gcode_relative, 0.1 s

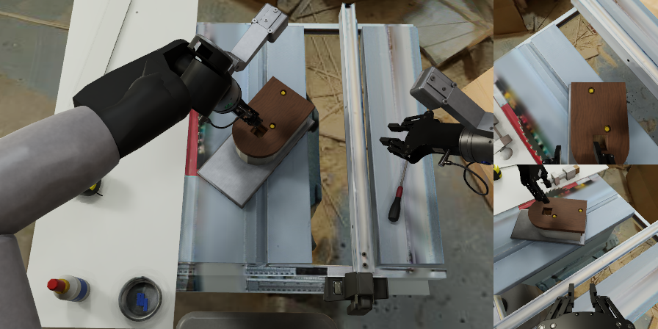R 488 -212 155, 36 56 -75, 84 -55 0, 22. L 550 48 109, 24 -18 -96, -59 -81 0, 50. Camera 172 32 909, 33 0 -95, 1 -100 0

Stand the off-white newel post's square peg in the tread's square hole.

T2 G91 G1 X2.7 Y5.5 Z0.6 A0.0 B-0.3 C1.0 S51.0
